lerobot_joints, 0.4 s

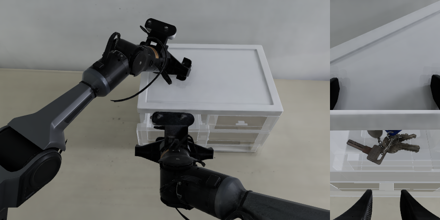R joints 59 98 -64 -56 45 93, 321 -24 181, 71 5 -70, 3 -100 -4, 28. L joints -30 126 -120 1 37 0, 543 -10 243, 68 -37 -63, -48 -88 0, 99. Camera 5 -23 716, 61 3 -79, 6 -100 0
{"right_j1.pos": 58.5, "right_j2.pos": 97.5, "right_j3.pos": -63.9, "right_j4.pos": -55.6, "right_j5.pos": 44.6, "right_j6.pos": 92.5, "right_grip.pos": 29, "left_j1.pos": -30.0, "left_j2.pos": 126.5, "left_j3.pos": -120.0, "left_j4.pos": 0.9, "left_j5.pos": 36.9, "left_j6.pos": -0.5, "left_grip.pos": 100}

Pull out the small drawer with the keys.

{"right_j1.pos": 70.1, "right_j2.pos": 91.4, "right_j3.pos": -56.0, "right_j4.pos": -56.2, "right_j5.pos": 51.6, "right_j6.pos": 102.4, "right_grip.pos": 14, "left_j1.pos": -29.9, "left_j2.pos": 127.9, "left_j3.pos": -118.6, "left_j4.pos": 1.1, "left_j5.pos": 38.4, "left_j6.pos": -0.2, "left_grip.pos": 100}
